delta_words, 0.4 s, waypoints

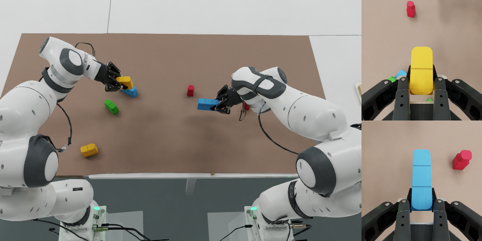R 165 1082 611, -63 77 7, 10 -1 100, 31. L -222 994 660, 66 75 5, 9 -1 -100, 31. Camera 1181, 2 90 44, 100 -2 0

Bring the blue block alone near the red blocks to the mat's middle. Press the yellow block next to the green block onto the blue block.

R left 136 down 27 away 2 ccw 6 close 31 L right 87 down 4 near 47 cw 1 tipleft 1 close 31
